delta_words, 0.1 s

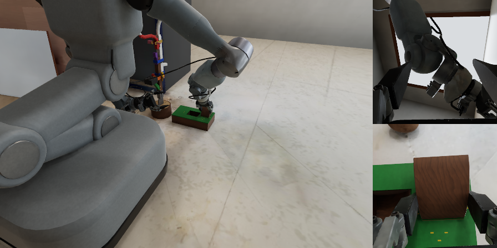R 122 675 1139, 21 86 47, 91 0 -42, 53. L -104 521 1008, 87 -34 -37, 31 94 -14, 72. Camera 755, 0 56 83, 100 0 0

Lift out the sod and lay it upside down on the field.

R left 1 down 4 near 1 tipaway 0 close 41 L close 1
